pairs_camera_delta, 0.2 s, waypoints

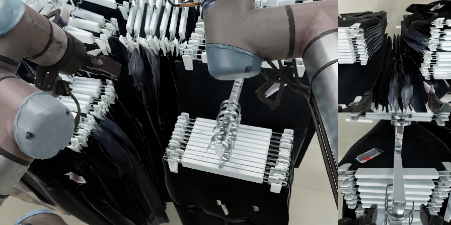R 161 -193 731, 30 4 95, -94 -13 30, 70. L -155 -90 735, 32 16 94, -92 -17 34, 88. Camera 1860, -17 -60 -78

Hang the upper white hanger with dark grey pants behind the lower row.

R: position x=+4 y=+2 z=+9 rotation rx=-0.3 ry=-0.2 rz=-0.3 grip=-3
